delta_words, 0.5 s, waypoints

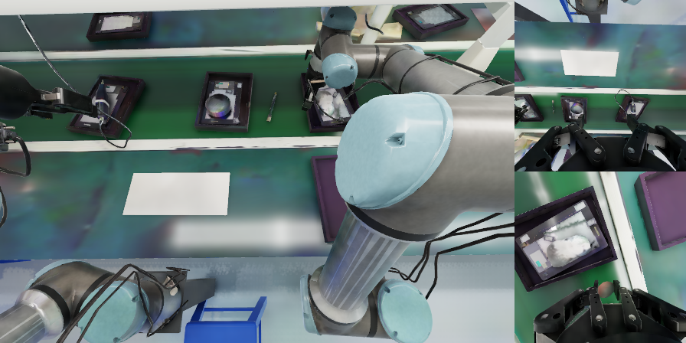R 169 647 566, -9 100 1, -29 -1 -96, 35. L -380 353 293, -1 90 44, -100 0 -3, 87. Camera 753, -2 91 41, 100 2 0

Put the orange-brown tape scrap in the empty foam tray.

R right 130 down 20 near 140 tipnear 2 cw 20 tipright 3 close 35
